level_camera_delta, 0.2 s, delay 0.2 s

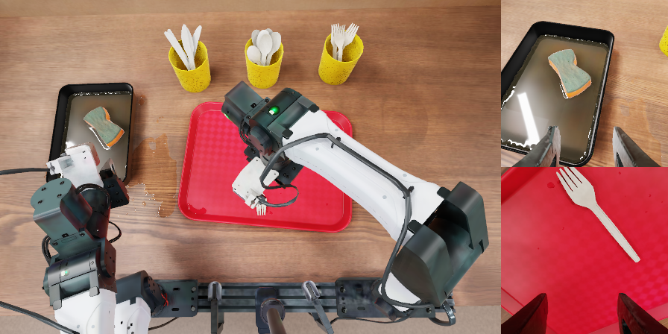R 47 653 197, 4 100 3, -77 1 63, 46. L -297 624 191, -22 54 81, 96 0 26, 37. Camera 790, -1 96 29, 100 1 0

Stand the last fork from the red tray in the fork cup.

R479507461511458493501 L500500500500500500499
